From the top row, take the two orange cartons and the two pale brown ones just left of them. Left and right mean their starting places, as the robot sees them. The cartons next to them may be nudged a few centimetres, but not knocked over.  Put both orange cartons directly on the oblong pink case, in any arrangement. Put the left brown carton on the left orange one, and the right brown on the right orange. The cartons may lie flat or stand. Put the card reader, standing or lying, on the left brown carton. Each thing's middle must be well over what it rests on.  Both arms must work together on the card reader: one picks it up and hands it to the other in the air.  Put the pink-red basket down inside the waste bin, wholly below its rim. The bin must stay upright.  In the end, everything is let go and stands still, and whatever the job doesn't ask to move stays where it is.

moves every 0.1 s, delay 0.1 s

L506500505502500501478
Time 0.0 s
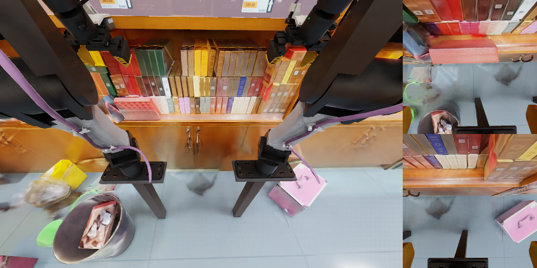C543 R570530368499589546600499505093 L432531363498588547600501502093

L511501511505500501478
L520500517508500502489
L524497520511498502500
L528492521515496502500
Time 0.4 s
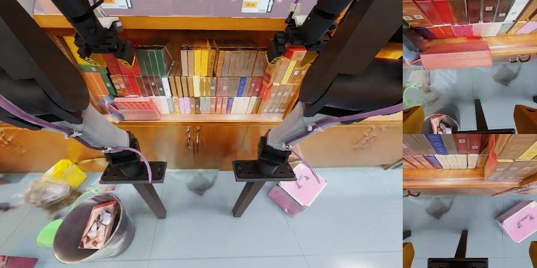C543 R570530368499589546600499505093 L437532366500588548600502497072

L529490522516493502500
L531489522518492501500
L531487523519491500500
L517488518516489499500
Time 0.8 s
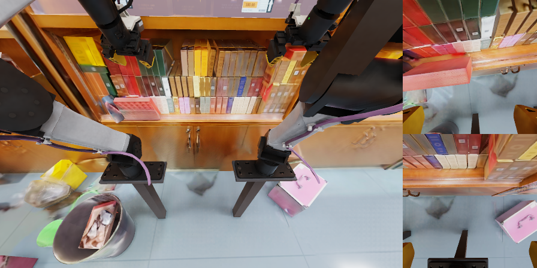C543 R570530368499589546600499505093 L449532371501583556600505492072

L517488518517489498500
L522489518518490498500
L524491516516493499500
L526491517518492498500
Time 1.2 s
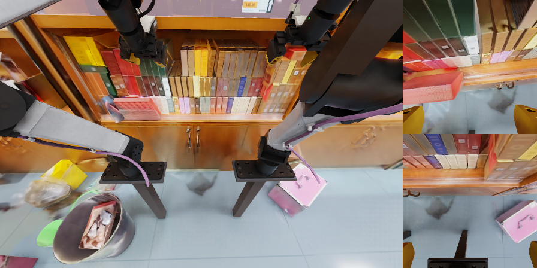C543 R570530368499589546600499505093 L461533376499575566600507494072

L527493521519491497500
L533498522520493497500
L535499523521493496500
L535498524522492496500
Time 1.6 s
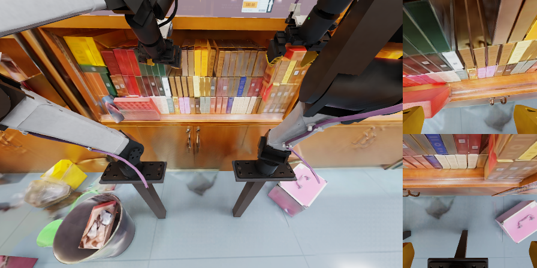C543 R570530368499589546600499505093 L472535379499566576599508494072

L533495522522492495500
L533496522522493494500
L534497520523493493500
L526495516519494493500
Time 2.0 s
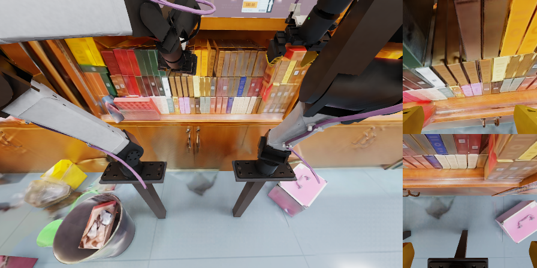C543 R570530368499589546600499505093 L484539384498553585599509496072

L525494514518494493500
L522492512518494493500
L523495509517495494500
L514495507512495496500
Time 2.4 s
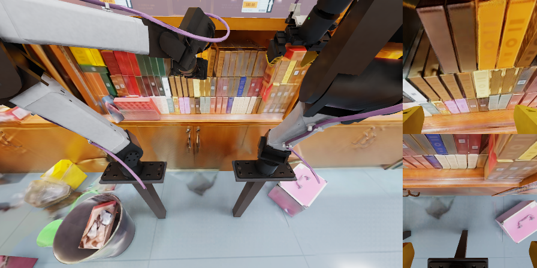C543 R570530368499589546600499505093 L493542387499541591600507499072

L511493506511495496500
L509492505510496496500
L511497503509497498500
L510499502508497499500
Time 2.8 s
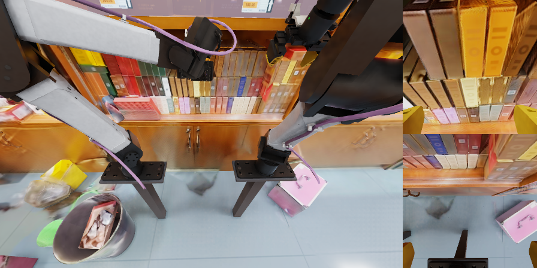C543 R570530368499589546600499505093 L497542389498533594600503501072

L507498502507497499500
L506497501507497499500
L506498501507497499500
L507500501506498500500
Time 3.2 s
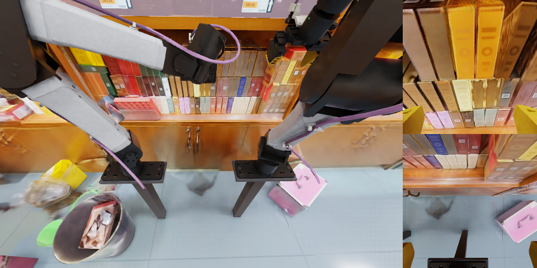C543 R570530368499589546600499505093 L500543389498529596600502501072

L505500501505498500500
L502498500504498500500
L501496500504498500500
L500497500503498500500
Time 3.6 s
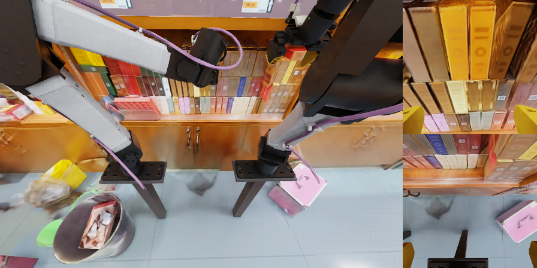C543 R570530368499589546600499505093 L502543390498526597600502501072

L499499499502498501500
L499500499502498501500
hold
hold
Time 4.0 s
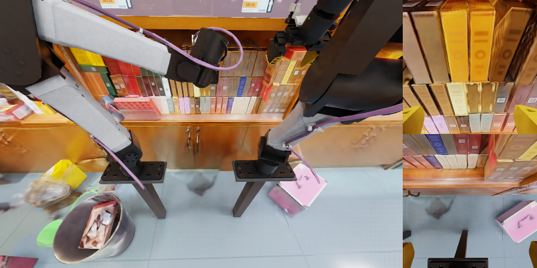C543 R570530368499589546600499505093 L502543390497524597600501502072

hold
hold
hold
hold
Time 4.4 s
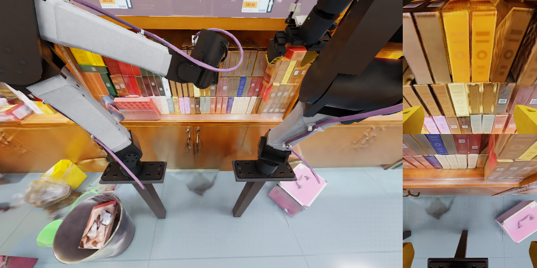C543 R570530368499589546600499505093 L502543390496523597600502503072

hold
L501502509499500500500
L501503518498500500500
L501504530497500500500
L501501537497501499500
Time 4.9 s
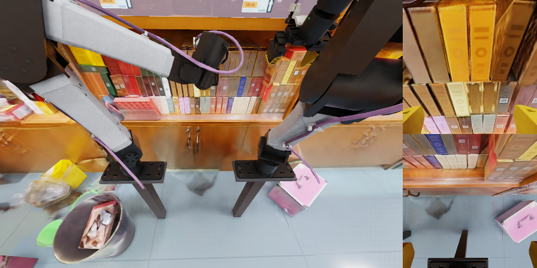C543 R570530368499589546600499505093 L502544390496524597600503504072

L505494532498502496500
L509487528500504494500
L509485525501505494500
L507486524501504495500
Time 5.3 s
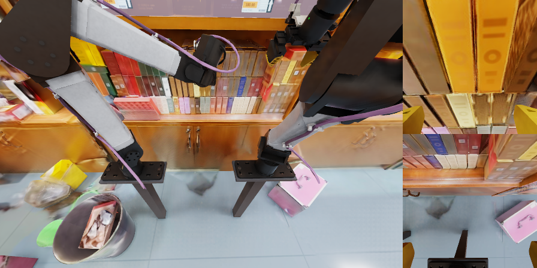C543 R570530368499589546600499505093 L500548400492528596600506506072

L507486522501503495500
L508486518501503495500
L507485516502503495500
L506486516502503495500
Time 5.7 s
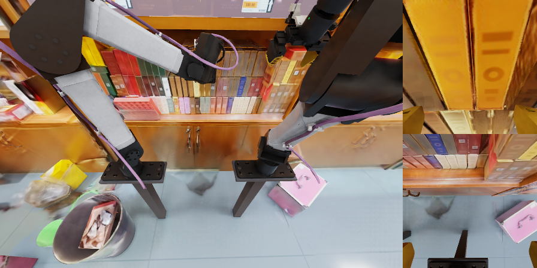C543 R570530368499589546600499505093 L501548405493529596600506505072

L505486516502503495500
L505485517502503495500
L505485517502502495500
L505485515502502495500
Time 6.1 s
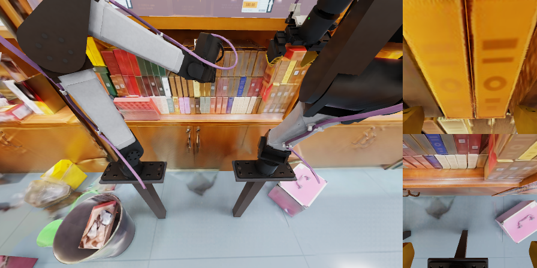C543 R570530368499589546600499505093 L500549407494529596600507505072

L505485513502502495500
L505485510502502494500
L505485510502502494500
L505485510502502494500
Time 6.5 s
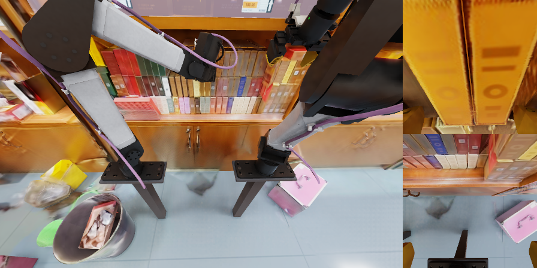C543 R570530368499589546600499505093 L501549408493529595600507505072

L505485510502502494500
L504487508502502495500
L503491504502501497500
L501495502
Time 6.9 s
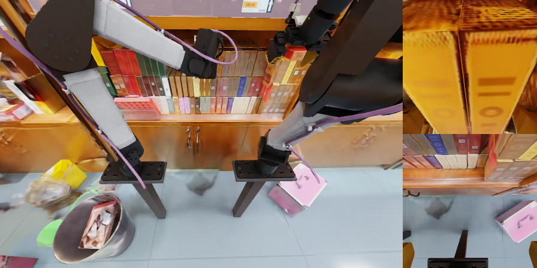C543 R570530368499589546600499505093 L502546410496528596600504503072

L501496501
L500497501
L500497501
hold
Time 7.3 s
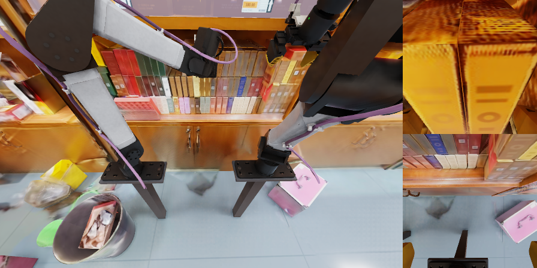C543 R570530368499589546600499505093 L502545410497528596600502503072

hold
L500499500500500500460
L500499500500500500460
L500501499499500500460
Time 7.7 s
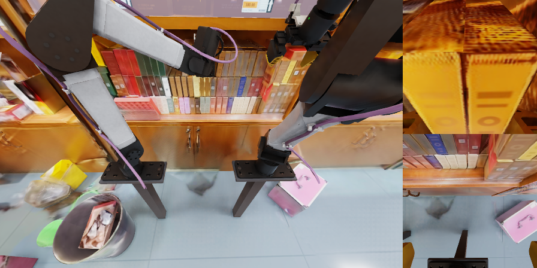C543 R570530368499589546600499505093 L502545411496527596600502503052

L500502499499500500460
L500502499499500500460
L500502499499500501460
L500502493
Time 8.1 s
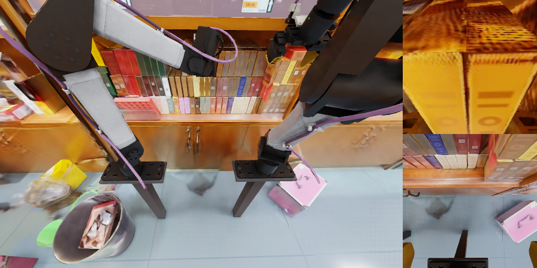C543 R570530368499589546600499505093 L502545411497527596600502503049

L500502488
L500502484
L498502484
L497502481
L496502480
L496501478
L495502478
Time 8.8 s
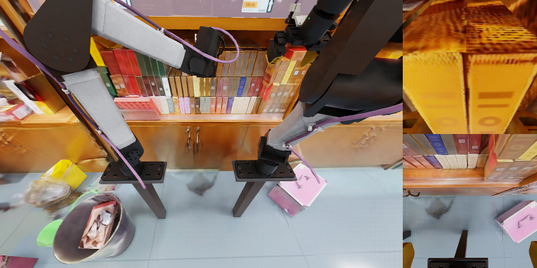C543 R570530368499589546600499505093 L503545409497527596600502503049

L494502479
L493501482
L492501485
L492501487
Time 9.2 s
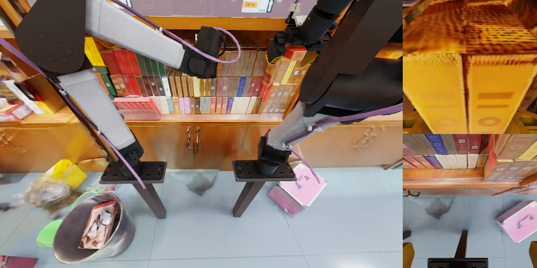C543 R570530368499589546600499505093 L503545407497528596600502502049

L492501487
L492501487
L492501487
L493501490
L495501495
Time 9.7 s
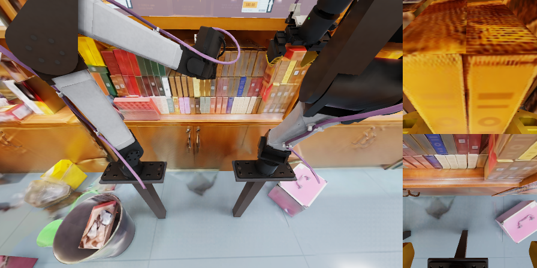C543 R570530368499589546600499505093 L503545404498528596600502502049

L496501499
L496500500
L497501500
L497501500
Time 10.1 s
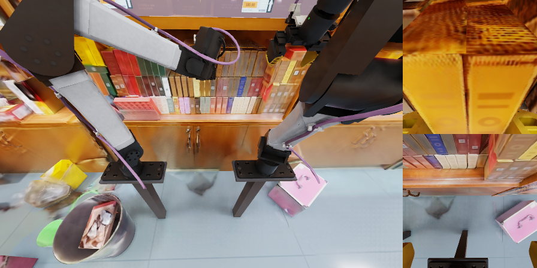C543 R570530368499589546600499505093 L502545403497528596600502502049

L497501501
L498501501
L498501501
hold
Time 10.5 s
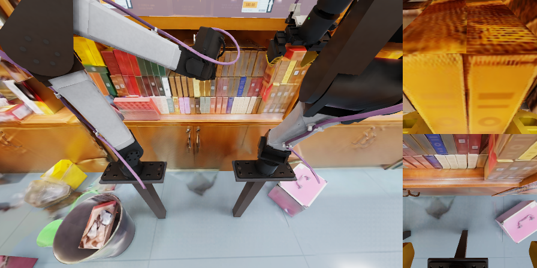C543 R570530368499589546600499505093 L502545403497528596600502503049

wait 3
L500501501500500500517
L500501500500500500517
L500501500500500500515
L504500500
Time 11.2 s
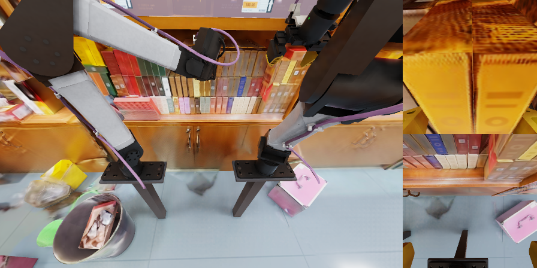C543 R570530368499589546600499505093 L501545403494527596600503505064

L505500501500503499500
L505500501500503499500
L505500505500503499500
L505501507499503499500
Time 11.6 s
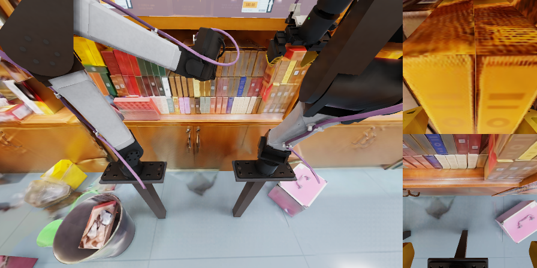C543 R570530368499589546600499505093 L501544403494527596600503506065

L505502510499503499500
L504502510
L504503512
L506503513
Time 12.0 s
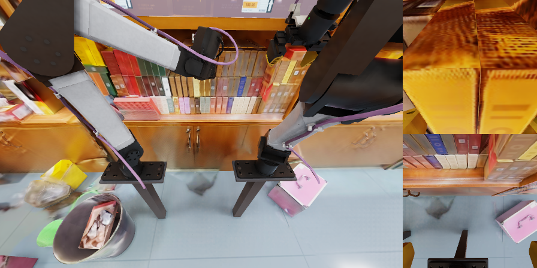C543 R570530368499589546600499505093 L500544404495526596600502505065

L506503514
L506504513
L507503511
L507501509
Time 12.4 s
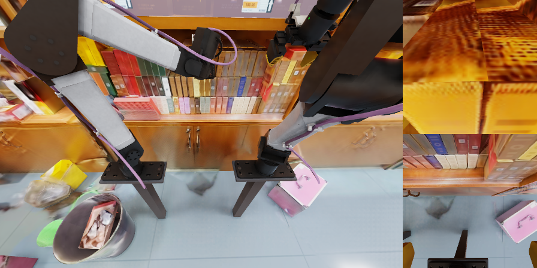C543 R570530368499589546600499505093 L500545406496527596600502504065

L507500508
L507500508
L507500508
L506500506
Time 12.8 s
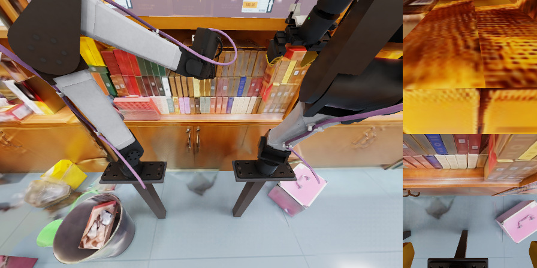C543 R570530368499589546600499505093 L501545407496527596600502504065

L504499503
L503498502
L501499501
hold
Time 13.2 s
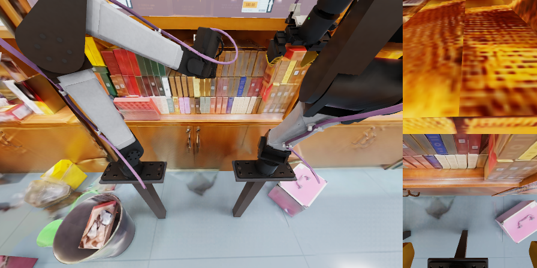C543 R570530368499589546600499505093 L502545408497527596600502503065

hold
hold
R500500500500500500487 L499500500500499500460
R500500500500500500487 L499500500500499500460
